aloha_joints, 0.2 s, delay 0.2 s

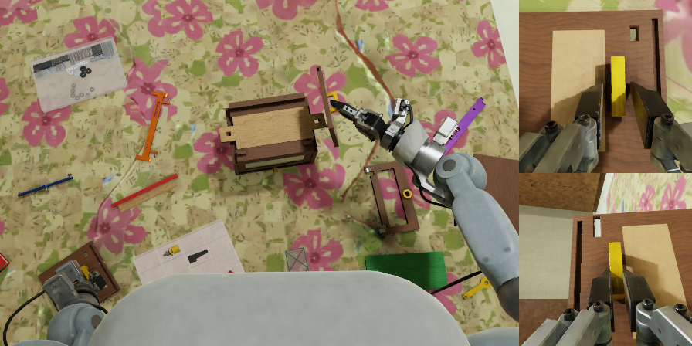R joints -58 53 5 67 92 -33 -37, 504 -164 226, 61 78 -17, 3 -24 -97, 10. L joints 108 -70 -33 -98 -52 18 -28, 165 407 26, 38 26 -89, 56 -83 0, 23. Camera 97 6 1200, 26 0 -97, -2 -100 0
[1.877, -1.217, -0.584, -1.702, -0.908, 0.308, -0.483, 0.22, -1.021, 0.926, 0.086, 1.169, 1.608, -0.581, -0.644, 0.10]

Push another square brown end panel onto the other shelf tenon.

[1.895, -1.214, -0.595, -1.737, -0.916, 0.323, -0.496, 0.00, -1.021, 0.926, 0.086, 1.169, 1.608, -0.581, -0.644, 0.00]
